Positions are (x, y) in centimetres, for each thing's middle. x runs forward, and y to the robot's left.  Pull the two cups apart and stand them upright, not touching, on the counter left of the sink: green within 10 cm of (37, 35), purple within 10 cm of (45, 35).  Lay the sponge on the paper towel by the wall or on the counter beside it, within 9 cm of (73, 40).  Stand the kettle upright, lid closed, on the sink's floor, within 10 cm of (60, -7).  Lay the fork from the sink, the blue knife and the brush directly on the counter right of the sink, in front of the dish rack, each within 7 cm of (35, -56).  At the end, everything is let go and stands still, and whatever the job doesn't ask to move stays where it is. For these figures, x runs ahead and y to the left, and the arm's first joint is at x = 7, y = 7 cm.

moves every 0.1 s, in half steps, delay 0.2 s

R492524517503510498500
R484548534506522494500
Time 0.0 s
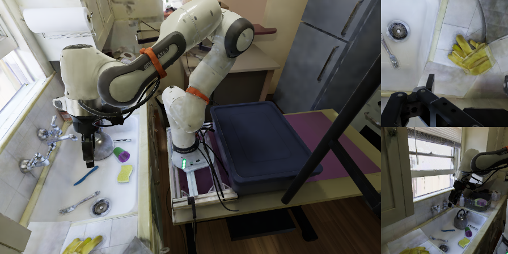C544 R420629345487595470541478411088e531550424

R475566547507530493500
R464578556508536495500
R460582561510538494500
R461578558510538494500
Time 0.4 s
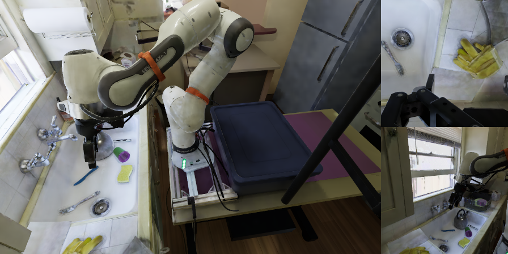C544 R420635348489596473532477408088e530549423

R461578558510538494500
R461578558510540494500
R464574556510538494500
R465576558510538494500
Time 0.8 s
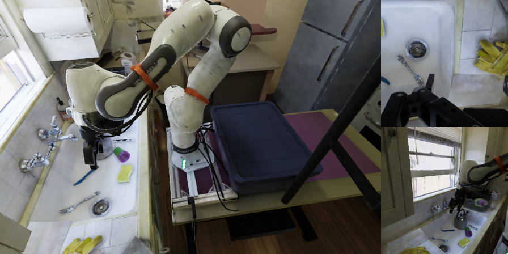C544 R416646356490597478514479403088e527546417

R465576560509540492500
R467572556507536493500
R467574559507538493500
R467576559507540493500
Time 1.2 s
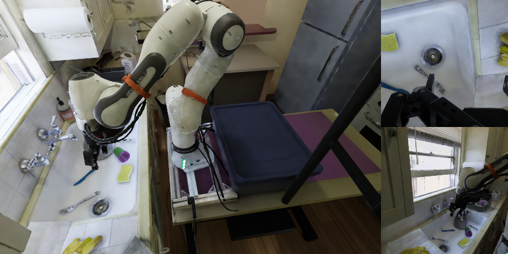C544 R413657363491598483495482402088e521543411

R471570554506536494500
R472572556505538492500
R473576558505540492500
R476566551505536492500
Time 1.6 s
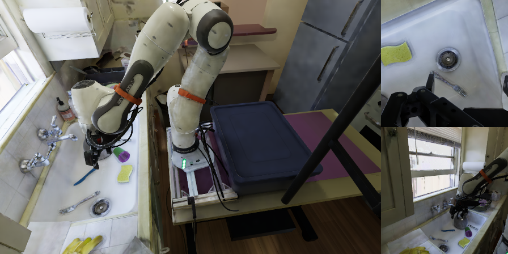C544 R410667371493599486476485404088e511540407

R475570554505540492500
R476574556503542493500
R478560547503536493500
R478566552501538494500
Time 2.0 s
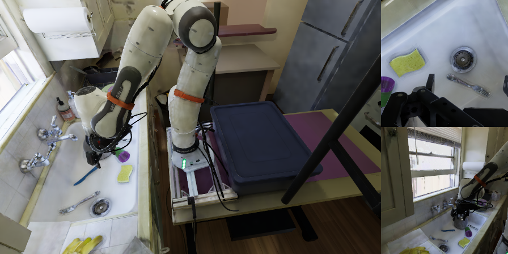C544 R408677378495599488458487410088e501539404

R478570554500542493500
R477556546500536496500
R476562548500540496500
R472566553498546494500
